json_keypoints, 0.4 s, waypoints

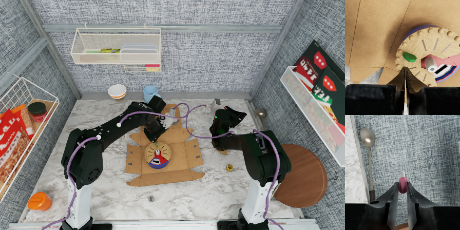R 463 -381 178, 71 -71 -3, -16 -20 97, 13. L 369 51 100, 18 -28 -94, -86 -51 -1, 0. Camera -76 -17 806, 65 -2 -76, -2 -100 1
{"right": {"points": [378.5, -295.8, 181.1, 466.1, -377.3, 162.1, 460.7, -383.8, 193.7]}, "left": {"points": [347.1, 85.0, 212.9, 359.9, 46.1, 99.7, 377.1, 56.3, 99.9]}}

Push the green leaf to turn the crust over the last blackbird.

{"right": {"points": [378.6, -295.5, 180.9, 465.5, -377.8, 168.0, 462.3, -381.8, 187.4]}, "left": {"points": [334.3, 98.0, 202.6, 346.1, 58.3, 89.5, 363.4, 68.4, 89.5]}}
